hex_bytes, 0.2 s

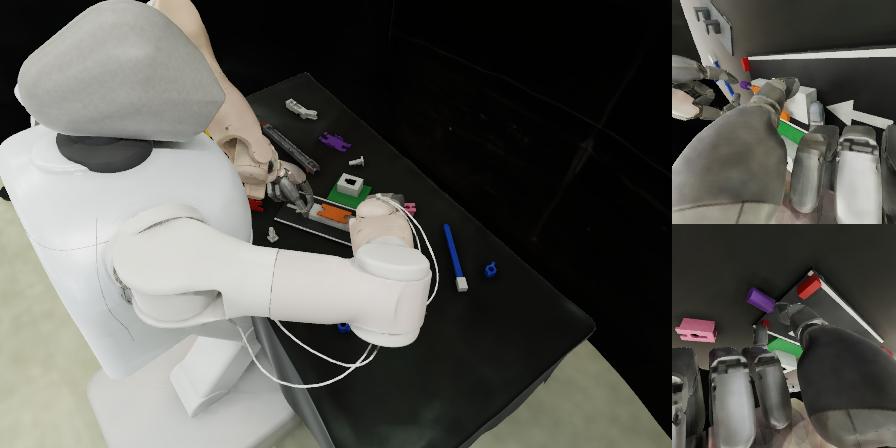R 93 908 691, 7 99 14, -43 16 -89, 19, tips -44 -82 197, -40 -108 195, -22 -78 97, -3 -80 91, 16 -85 80. L -84 919 750, 37 75 -54, 9 55 83, 26, tips -43 79 195, -42 113 195, -25 78 97, -3 80 93, 15 86 83. Camera 950, -1 79 61, 100 1 0

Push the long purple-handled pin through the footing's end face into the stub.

8728018347E87F4773C8A800800800800800800800800800800800800800800800800800800800800800B6C800800800800800800800800800800800800800800800
